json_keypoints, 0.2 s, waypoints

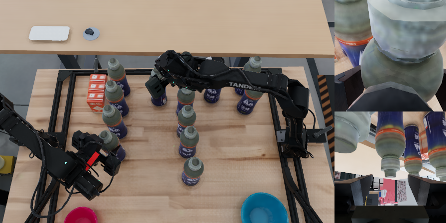R 220 35 241, 56 53 -63, -69 73 0, 64. L -5 210 153, 67 -50 -54, -59 -81 1, 64. Camera -293 4 1018, 42 1 -91, -1 -100 -1
{"right": {"points": [152.5, -29.2, 316.5, 248.8, 4.6, 240.8, 191.4, 65.3, 241.0]}, "left": {"points": [-86.3, 270.3, 218.1, -30.1, 176.1, 153.8, 19.3, 243.6, 152.7]}}

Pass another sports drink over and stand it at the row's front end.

{"right": {"points": [156.8, -24.3, 308.2, 252.4, 10.4, 232.5, 195.9, 69.5, 232.4]}, "left": {"points": [-85.9, 270.1, 211.4, -18.0, 192.4, 146.3, 7.6, 227.2, 145.9]}}
